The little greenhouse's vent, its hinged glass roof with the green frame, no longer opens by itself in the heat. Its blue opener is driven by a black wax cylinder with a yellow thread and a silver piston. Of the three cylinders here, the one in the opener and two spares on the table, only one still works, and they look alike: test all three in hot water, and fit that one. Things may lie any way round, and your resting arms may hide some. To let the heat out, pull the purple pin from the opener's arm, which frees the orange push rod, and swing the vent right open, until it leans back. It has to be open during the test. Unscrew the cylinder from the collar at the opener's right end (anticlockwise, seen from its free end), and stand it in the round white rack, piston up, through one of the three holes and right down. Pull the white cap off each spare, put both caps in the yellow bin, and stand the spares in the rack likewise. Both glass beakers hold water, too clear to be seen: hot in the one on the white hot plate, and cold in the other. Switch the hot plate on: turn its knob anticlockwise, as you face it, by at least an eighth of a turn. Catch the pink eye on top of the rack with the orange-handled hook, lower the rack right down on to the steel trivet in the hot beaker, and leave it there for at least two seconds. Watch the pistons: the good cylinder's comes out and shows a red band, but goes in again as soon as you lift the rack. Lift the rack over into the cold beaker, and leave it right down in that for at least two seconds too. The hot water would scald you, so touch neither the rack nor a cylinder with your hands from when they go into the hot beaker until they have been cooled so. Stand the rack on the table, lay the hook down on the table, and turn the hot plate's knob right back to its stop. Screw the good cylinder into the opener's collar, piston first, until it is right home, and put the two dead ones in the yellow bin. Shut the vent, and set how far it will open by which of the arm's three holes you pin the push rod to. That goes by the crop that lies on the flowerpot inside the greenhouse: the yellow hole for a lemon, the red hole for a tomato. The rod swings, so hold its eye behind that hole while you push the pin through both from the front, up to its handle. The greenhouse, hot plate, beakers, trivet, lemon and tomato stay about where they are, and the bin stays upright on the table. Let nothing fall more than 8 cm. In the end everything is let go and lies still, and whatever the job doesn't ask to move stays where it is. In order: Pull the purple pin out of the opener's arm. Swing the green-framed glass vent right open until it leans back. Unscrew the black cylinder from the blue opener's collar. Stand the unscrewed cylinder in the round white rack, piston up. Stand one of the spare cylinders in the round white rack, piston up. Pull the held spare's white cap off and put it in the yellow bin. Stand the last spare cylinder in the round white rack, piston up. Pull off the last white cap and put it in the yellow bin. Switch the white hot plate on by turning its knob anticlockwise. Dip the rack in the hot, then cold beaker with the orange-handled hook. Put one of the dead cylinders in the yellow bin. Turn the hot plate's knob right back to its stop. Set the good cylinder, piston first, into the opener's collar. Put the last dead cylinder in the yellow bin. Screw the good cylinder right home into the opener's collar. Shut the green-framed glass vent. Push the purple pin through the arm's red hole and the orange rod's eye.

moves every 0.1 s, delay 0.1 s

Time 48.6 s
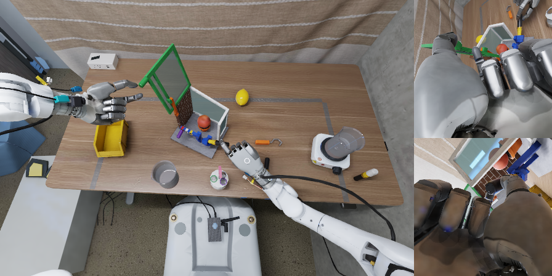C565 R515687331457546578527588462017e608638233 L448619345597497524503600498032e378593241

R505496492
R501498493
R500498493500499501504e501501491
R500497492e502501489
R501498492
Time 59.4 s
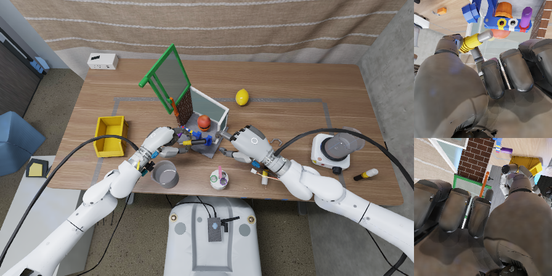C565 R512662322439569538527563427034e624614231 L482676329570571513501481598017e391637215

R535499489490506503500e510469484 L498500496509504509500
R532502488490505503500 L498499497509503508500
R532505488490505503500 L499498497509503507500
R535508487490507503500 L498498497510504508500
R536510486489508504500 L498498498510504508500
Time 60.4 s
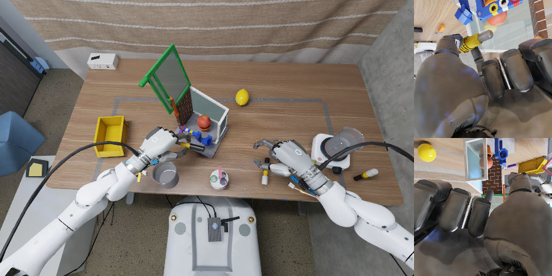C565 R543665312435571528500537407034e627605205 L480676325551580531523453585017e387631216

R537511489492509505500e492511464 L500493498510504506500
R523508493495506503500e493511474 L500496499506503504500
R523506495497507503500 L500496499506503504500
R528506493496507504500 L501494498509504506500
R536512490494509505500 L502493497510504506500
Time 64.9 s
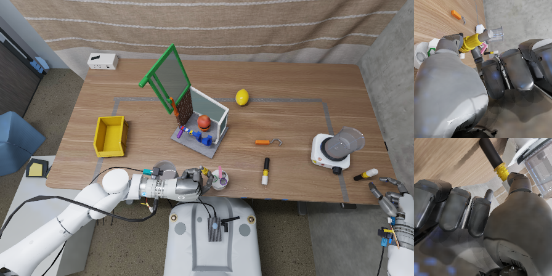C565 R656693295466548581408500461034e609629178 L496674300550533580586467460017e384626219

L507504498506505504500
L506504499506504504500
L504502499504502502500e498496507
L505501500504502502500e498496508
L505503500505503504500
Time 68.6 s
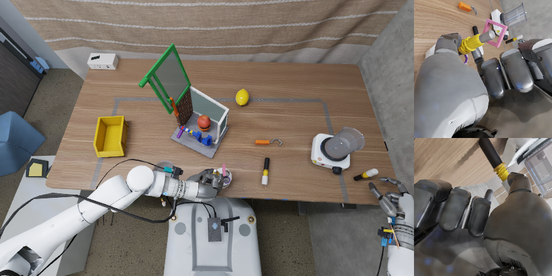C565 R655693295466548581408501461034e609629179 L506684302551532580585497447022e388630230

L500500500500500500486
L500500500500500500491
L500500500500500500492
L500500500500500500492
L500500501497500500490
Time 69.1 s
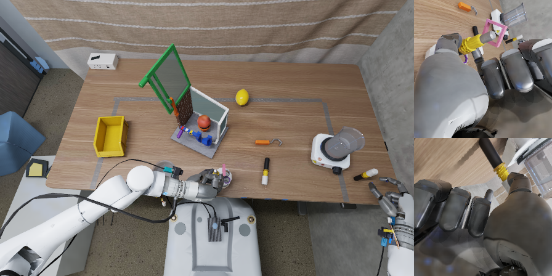C565 R655693295466548581408501461034e609629179 L506684302551532580585497447021e388630230

L501500501494500501490
L501501503496500501490
L501501504
L500505502499500501490
L500506501
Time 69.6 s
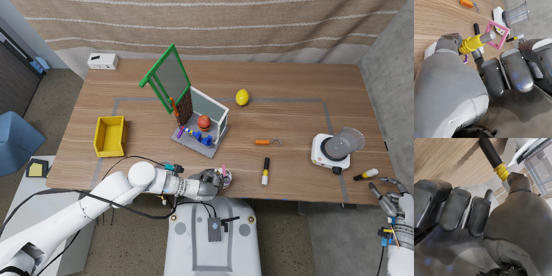C565 R655693295466548581408501461034e609629179 L507685302551537578585495447021e389631232

L501506501
L501507500500500501490
L501504500e499497504
Le498496504
hold
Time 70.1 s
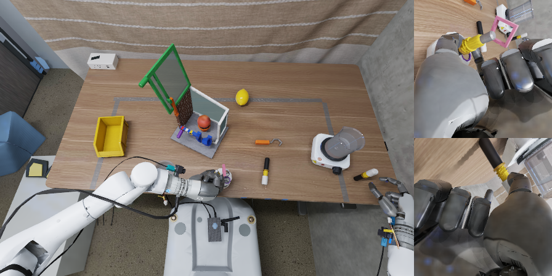C565 R655693295466548581408501461034e609629179 L507687302550538578585496447021e390632233

hold
hold
L499501501500505501490
L500502501500509501490
L500503503500513502490
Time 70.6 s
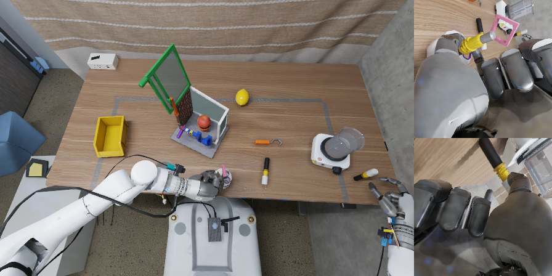C565 R655693295466548581408501461034e609629179 L507688302554539575582496443021e390631235

L501503503500515502490
L501503505501511501490e504491526
L501503504501507501490e501488522
L499507501500504502490
L500508500
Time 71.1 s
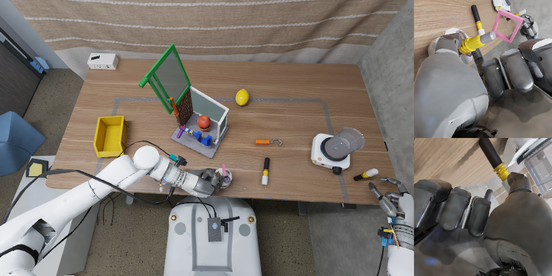C565 R655693295466548581408501461034e609629179 L507689303566540564570498429021e392629245

L500507500
L501506499e498491509
L501507499e497490510
L499507499
L499505499
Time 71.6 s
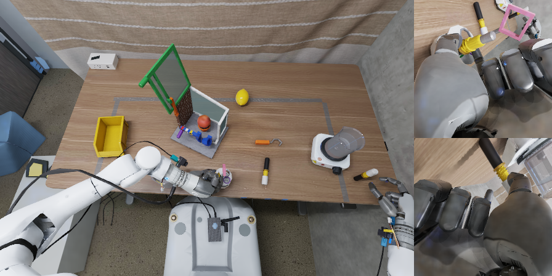C565 R655693295466548581408501461034e609629179 L508692303566540564570498428021e392627247

hold
hold
hold
hold
R497503506 L500500501500500501514
R495506512 L500500501500500501511
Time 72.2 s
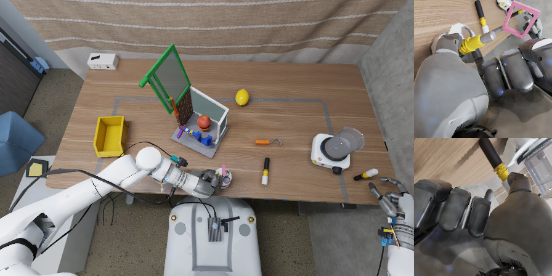C565 R655693296466548581408501461034e609629179 L507693302566541563570498428021e392627248

R495506516 L500499500500500500505
R496506517 Le498492506
R495507517 Le497490507
R495507517
R497504510501500500474 L494496494
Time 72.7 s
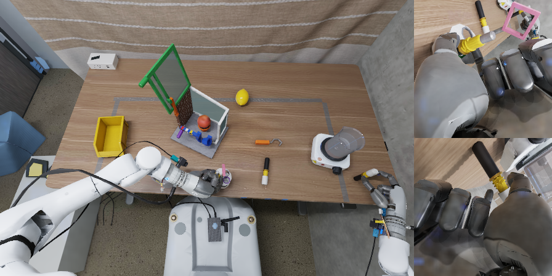C565 R653696303466548580408501460034e609633183 L507693303566541563570499428026e391625249

R500501503501500500474 L488493489
R501501500500500500493 L491495492
R500494499 L492495493e491484499
R500488499 L492494492e490482499
R501485500 L490495492
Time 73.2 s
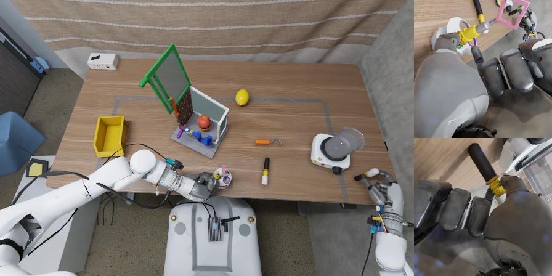C565 R652696305465548581408500460017e609633184 L504691299566541563570499428026e388621247

R501490500500500500505 L494497495
R501492500 L498498498
R501492500
R501490500
R501490500
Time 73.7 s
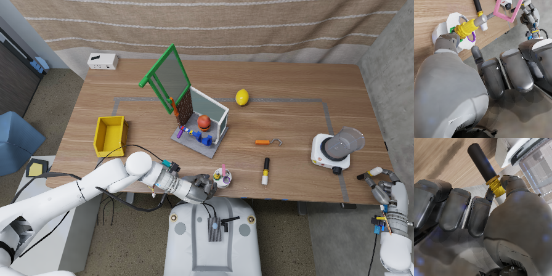C565 R652691305465548580408500460017e610630181 L502690297566541563569499428026e386618246

R502490500
R501491501 Le499492506
R501494501 Le499493505
R501497500
R502498500
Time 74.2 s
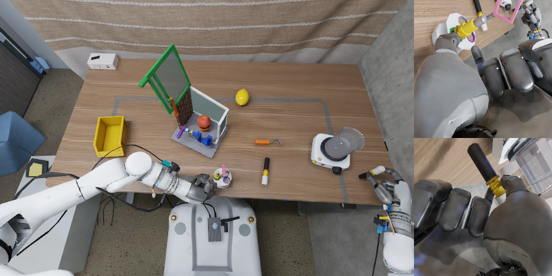C565 R652688305465548580408500460017e611628180 L502689297566541563570499428026e386616247

R502498500
R502498500
R501498500
hold
hold
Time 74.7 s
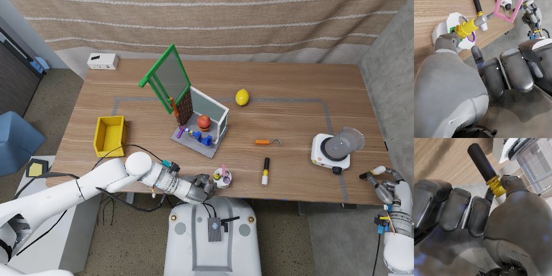C565 R652688305465548580408500460017e611627180 L502690297566541563570499428026e385616247

hold
hold
R489493500499498500500 L498486499500498501516
R477487500499495499500 L496471497501495501516
R468484500499493499500 L499461499502495501508
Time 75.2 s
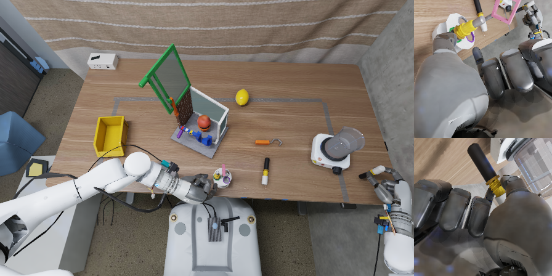C565 R649686305464548580409500459017e611626178 L501687297564542565572499431037e384614246

R467486500498493499500 L502461501501495502500
R466486501498493499500 L504461503501495502500
R477490501499496500500 L503473502501497501500
R476492502499495500500 L508475506501497501500
R470492503499494499500 L513472509499495502500
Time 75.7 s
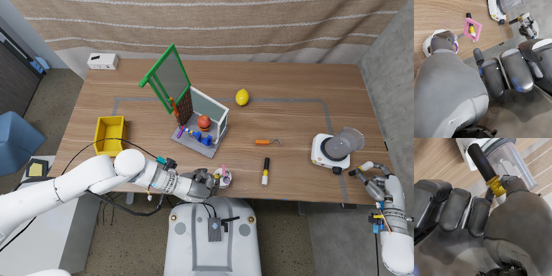C565 R635680306457550575414500450017e613618174 L502671297556543570578500438041e381606245

R464489505499493498500 L518464511500495501500
R476493503499495499500 L512475508
R476494504499495499500 L518489506499499502500
R470495505499494499500 L527498506495498503500
R462492507500492499500 L534496507494498502500
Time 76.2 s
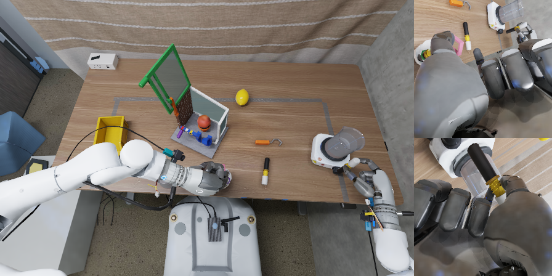C565 R622676308451553569419501442017e615614173 L509662301549549572583500444041e384605253

R476495504500495499500 L522497506497499501500
R476496504500495499500 L514506505498501501500e515514513
R470497505500494498500 L511516504497501502500e515516511
R461495507500492498500 L514520503496501501500
R474498504500495500500 L510514501
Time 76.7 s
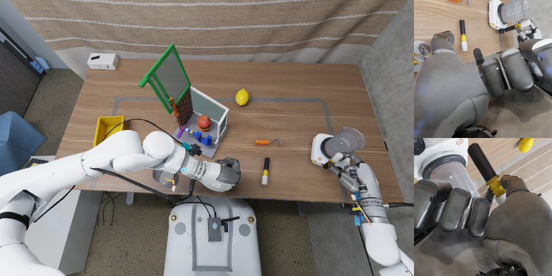C565 R607673311445554564426504433017e616613174 L519665303547554569583499444041e393612264

R474498503501494499500e499505501 L504507498
R469499504501493498500e499506503 L501502498
R463496506501493499500
R475497504501495499500
R473497503501494499500
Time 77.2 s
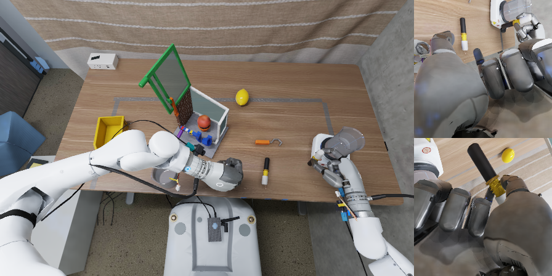C565 R592672313440555558434506425017e617614176 L520667303547556568583498444041e395614265

R468498503502493498500
R461497504502492498500
R475498503501495499500
R474499501502495498500
R468500501503493497500
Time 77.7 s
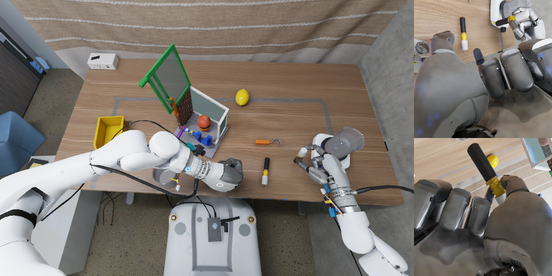C565 R579671315436556553442510419017e618615180 L520667303548556568583498444041e395614265

R460499501503492498500
R474499501502495499500
R474500499503495499500
R468502499504493497500
R461502498504492497500
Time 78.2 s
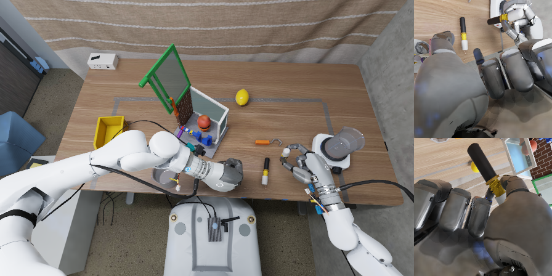C565 R564671315433556549452517414017e619618184 L520667303548556568583498444041e395614265

R474501499503495499500e496511505
R475503499503495499500e495513505
R470506499504495498500
R463506498505494498500
R475504499503496499500
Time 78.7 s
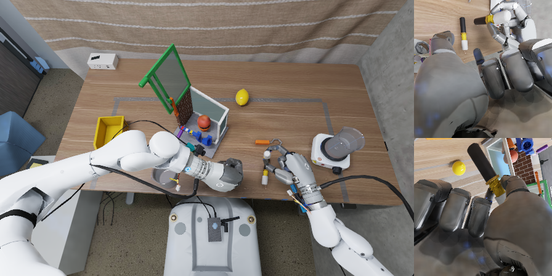C565 R549673314431557545462526411017e617623189 L520667303548556568583498444041e395614265

R477506500503497499500
R474509499504496498500
R473509498503496499500
R478507500503497500500
R485505501
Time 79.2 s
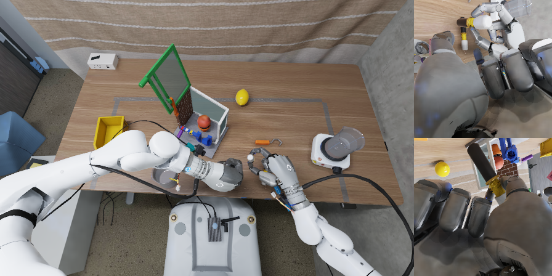C565 R536677313430556544470532410017e614630192 L520667303548556568583498444041e395614265

R488505501501499500500
R489504500501499499500
R490504500501499500500
R491504500501499500500
R492504500
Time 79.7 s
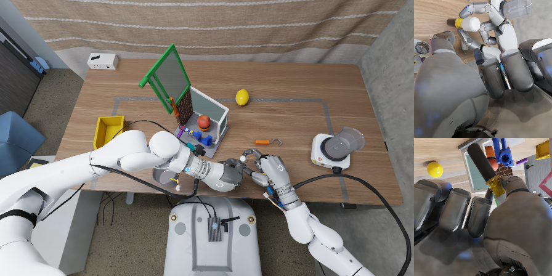C565 R531679313430556543472534410017e612634194 L520667303548556568583498444041e395614265

R492503500501499500500
R492503501
R493502501501499500500
R496501500
hold
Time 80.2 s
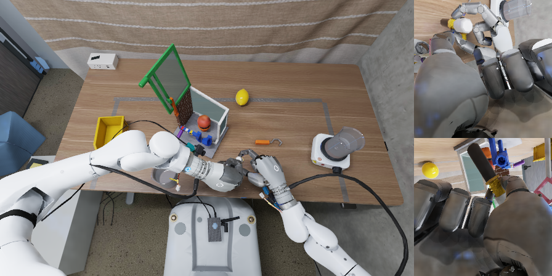C565 R528680313429556543474536410016e611636195 L520667303548556568583498444041e396614265

hold
hold
L503503505
L506507510
L507509514
L507509514
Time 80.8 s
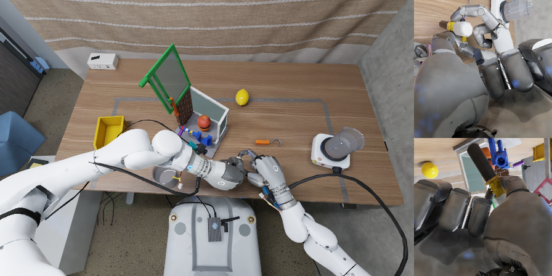C565 R527680313429556543474536410016e610636195 L522669305548556568582498443041e397615266

L508509514
L508509514
L505505509499500500470
L501501504499500500470
L499499502500500500491
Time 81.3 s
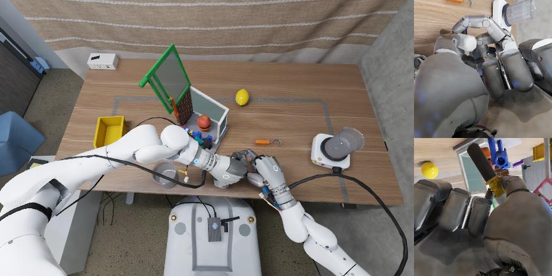C565 R527680313429556543474536410016e610636195 L525673310548556567582497443022e402617269

hold
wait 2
L498493499
L496487497
L495483496
L495483497
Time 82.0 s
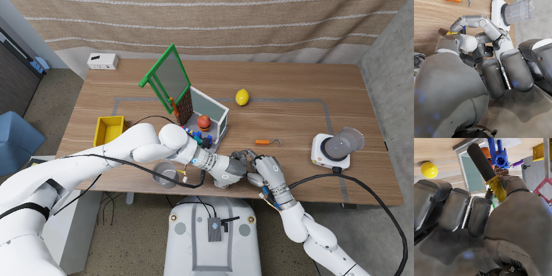C565 R527680312429556543474536410016e610636195 L524670309548556567582497443018e401616269

L495483497
L496482496
L497489498
L499495501
hold
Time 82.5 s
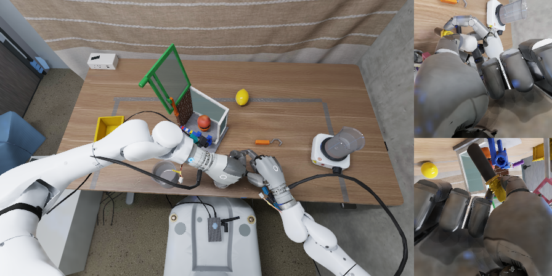C565 R527680312429556543474536410016e610636195 L523663308548556567582497443018e398613269

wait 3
L488500502498496500500
L476500505496492501500
R498499497498500503500 L467502510496489501500
R497497493497500505500 L465502512496488501500
R495496490496499506500 L465503512495488501500
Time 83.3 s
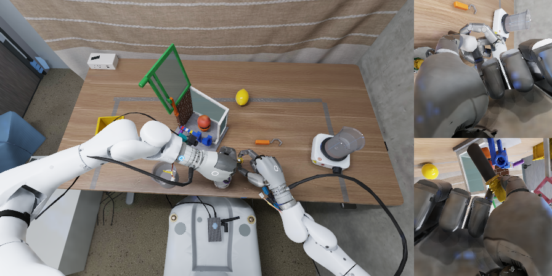C565 R527680312428555542473534410016e610636194 L513663310540560569588495453018e393610264

R494494489495499507500 L466503514495488501500
R494492487495499508500 L466503517495488501500
R494492485494498509500 L465504518495488500500
R496495490496499506500 L478503513497492500500
R497495491496499505500 L478505513497493501500
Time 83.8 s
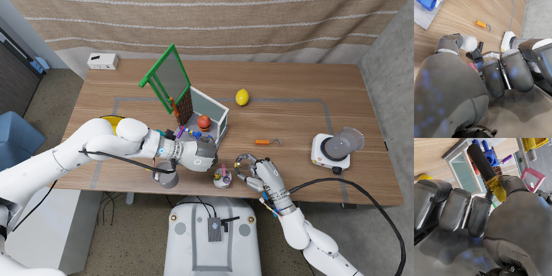C565 R525677307420548537470521407016e611634191 L498664317526566570596493472018e386606256

R496493490495499508500 L473504514495491500500
R494493487494498509500 L465506520495488501500
R496496491496499505500 L477504514497492501500
R496498492496499505500 L478504513497493500500
R496498492495499507500 L473505515495491500500
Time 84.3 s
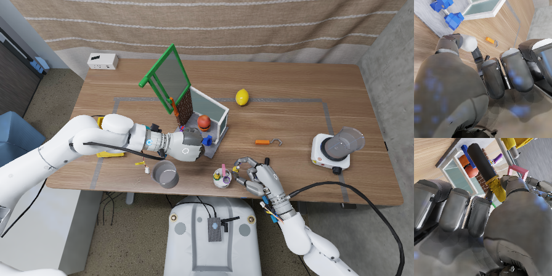C565 R523675303415541532469510405016e611633189 L486666324515571568599492486018e383603252

R494499490494499508500 L465506520495489500500
R495501492496499506500 L477504513497493500500e499503495
R495503493497499505500 L477504513497493500500e499504495
R495506495496500505500 L473505514495491500500
R494507495495500505500 L466506518495489500500
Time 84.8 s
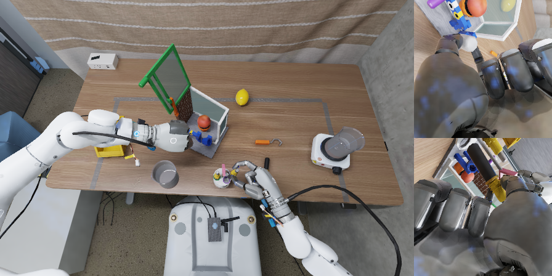C565 R521676299410534528470499405016e610633188 L474668331506576564600491501018e382603250

R495504497497500504500 L477505513497493501500
R497501499 L477505511497493501500
L472504513496491499500
L464506517495489500500
L475505511497493500500
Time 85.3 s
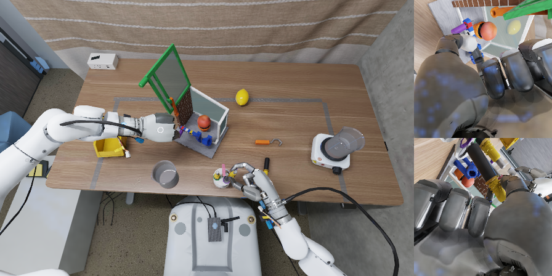C565 R520677299409531527469494405016e609635187 L460670338497581559598491517018e381602248

L476504510497493500500
L471505511496491500500e501505498
L463507514495490500500e501506499
L478504508497493499500
L477504507497493500500
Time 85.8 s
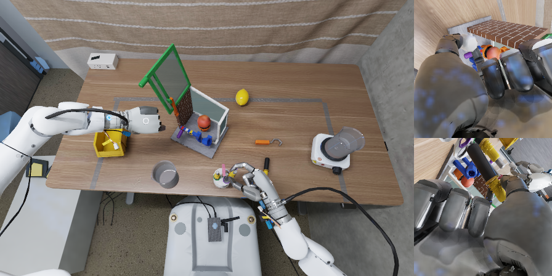C565 R520677299409531527470494405016e609635187 L446672343489585552595493531018e381602248

L470505508496491500500
L461506511495489500500
L475504507497493500500
L475505505497493500500
L470506505496491499500
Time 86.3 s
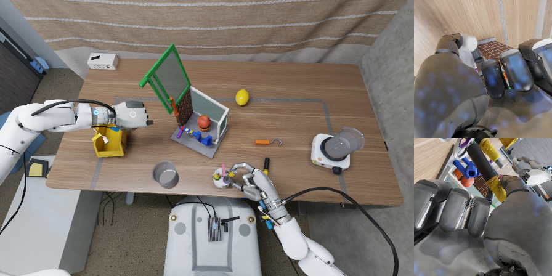C565 R520677299409531527470494405016e609635187 L434674347483588545590494544018e381602248

L461508507495489500500e502506501
L474505504496493500500e502507501
L477505503497493499500
L470507504497490499500
L462509503496488500500
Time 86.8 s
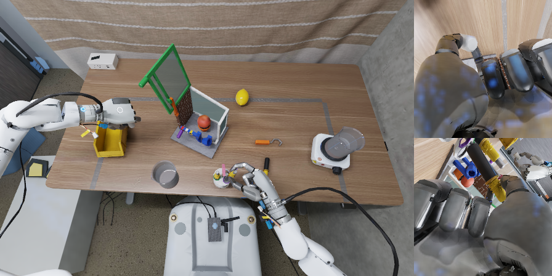C565 R520677299409531527470494405016e609635187 L420676350479591537582497556018e382603248

L474506502497492500500
L475507501497492499500
L470510502496490499500
L462513501495488500500
L477508501497493499500
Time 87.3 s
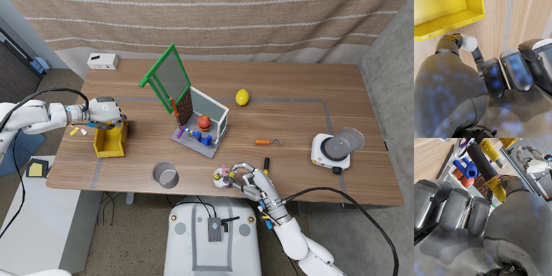C565 R520677299409531527470494405016e609635187 L404680351474593527571500570018e382604249

L479510502497492499500
L477513503497491499500
L475515503497490500500e505510505
L479512503498492500500e505509505
L489507501499495499500
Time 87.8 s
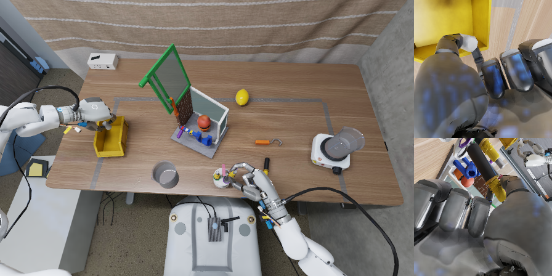C565 R520677299409531527470494405016e609635187 L393686352471594518560503580018e383606251

L491507502499496499500
L492508503499496499500
L492508503499497500500
L494506503499497500500
L495505503
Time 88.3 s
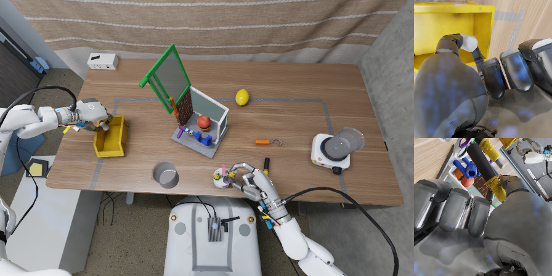C565 R520677299409531527470494405016e609635187 L388689354471595515555504584018e385607253

L495505502500497500500
L494506502
L495506501499498500500
L497504500
hold
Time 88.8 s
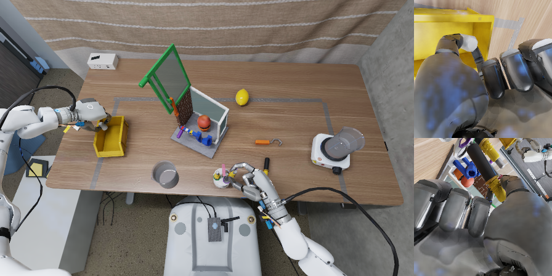C565 R520677299409531527470494405016e609635188 L386691355471595513551504586018e386608255

hold
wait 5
R500504500 L501510501
R500508500 L502520501
R499510500499500499500 L501527499
R499510500 L500529498
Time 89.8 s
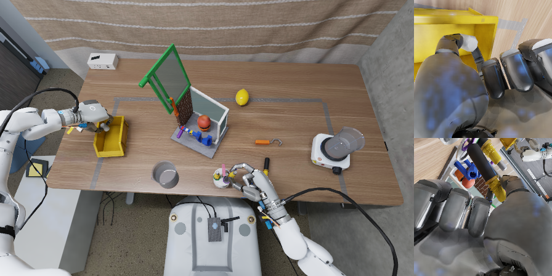C565 R520679299409531527470494405016e608636188 L386696355471595513551504586018e388610256

R498509499500499498500 L499528498
R497509499 L499527499
R498505500 L499516500500499500523
R499502500 L499505500500499500523
L498500500500500500510
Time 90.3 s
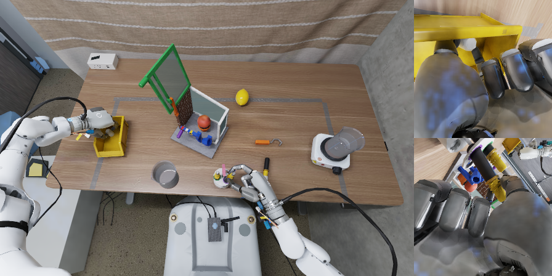C565 R519682298409533527470494405016e607637188 L386706355471595512551504586029e391614259

hold
hold
hold
hold
L500490500
L500479500
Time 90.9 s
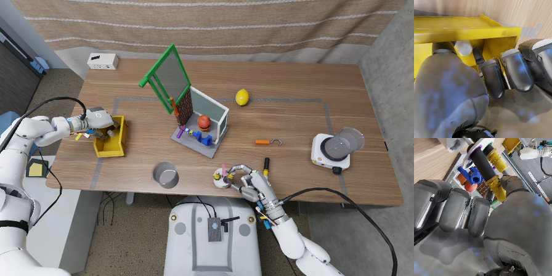C565 R519682298409533527470494405016e607637188 L386706355471595512551505586035e391613259

L499473501
L498475501
L499480500
L500484500
L500490500
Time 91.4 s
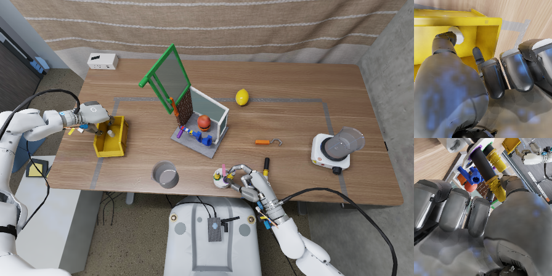C565 R519682298409533526470494405016e607637188 L386695355471595512551504586035e388610256

L499492500
L499492500
L499491501
L500490501
L500490500
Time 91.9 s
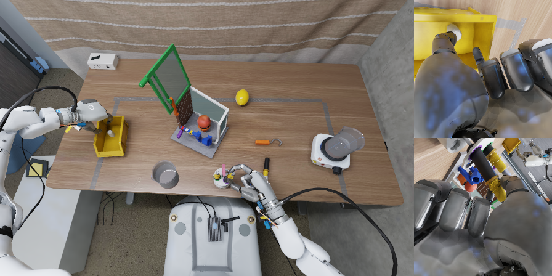C565 R519682298409533526470494405016e607637188 L386692355471595512551505586035e387609255

L499491500
L499495500
L499497500
L500498501
L500498501
